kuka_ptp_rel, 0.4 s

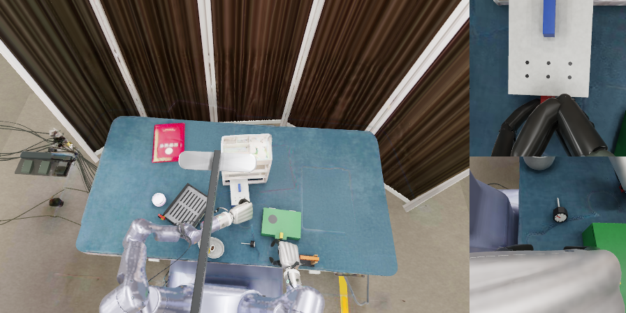R joints -25 -95 15 -112 -89 48 -40, 216 -190 57, 11 68 -73, 99 -7 9, 40, tips -15 94 118, -32 124 143, -31 74 86, -43 74 67, -58 71 57. L joints -58 -114 -21 -68 70 26 92, 404 -49 24, 28 11 -95, 18 -98 -6, 15, tips 18 98 111, 43 109 139, 34 77 77, 47 83 63, 62 81 51. Camera 10 -39 1320, 45 3 -89, 8 -100 1

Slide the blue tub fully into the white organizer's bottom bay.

R: GRIP(44.8)
L: PTP_REL {A1 -5.55, A2 1.05, A3 1.42, A4 9.11, A5 11.16, A6 -1.44, A7 -20.17}
L: GRIP(0.0)
